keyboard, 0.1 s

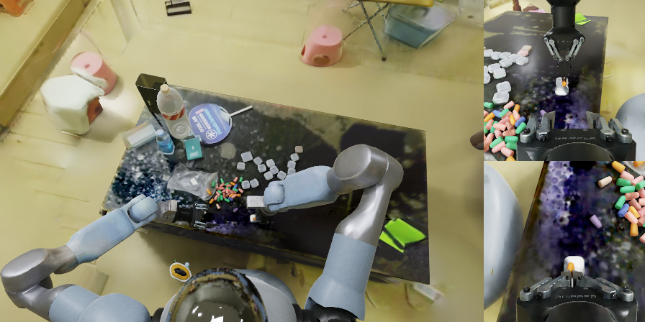R 49 1218 287, -20 98 -1, -3 0 100, 3. L -106 1161 272, 82 57 2, 3 0 -100, 49. Camera 1253, -1 91 41, 100 1 0

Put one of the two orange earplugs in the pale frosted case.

R> a1 f2 x2
